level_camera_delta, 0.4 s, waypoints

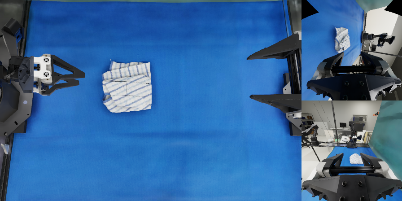R 190 395 129, -100 4 -1, -1 -4 100, 66. L -190 527 168, 88 47 10, 48 -88 0, 65. Camera 675, -1 98 21, 100 1 0

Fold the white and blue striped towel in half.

R500500500500500500500 L503497501500500499501
